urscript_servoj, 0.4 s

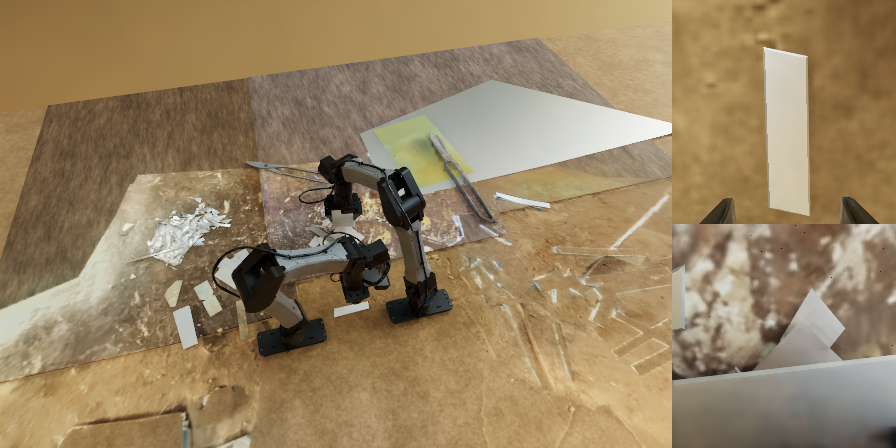R joints 24 116 92 -65 0 33, 352 -46 65, 0 0 -100, -16 -99 0, 77. L joints -76 72 48 -60 0 15, 50 -4 81, 2 -9 -100, -100 1 -2, 38. Camera -450 184 1130, 58 -15 -80, -24 -97 0
servoj([0.4124, 2.0321, 1.5991, -1.1418, 0.0000, 0.5689]) # right
rq_move(55) # right
servoj([-1.3256, 1.2616, 0.8343, -1.0487, 0.0040, 0.2555]) # left
rq_move(156) # left

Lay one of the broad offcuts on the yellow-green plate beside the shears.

servoj([0.4107, 1.9896, 1.6461, -1.1562, 0.0020, 0.5671]) # right
rq_move(68) # right
servoj([-1.3264, 1.2444, 0.8677, -1.0630, -0.0019, 0.2466]) # left
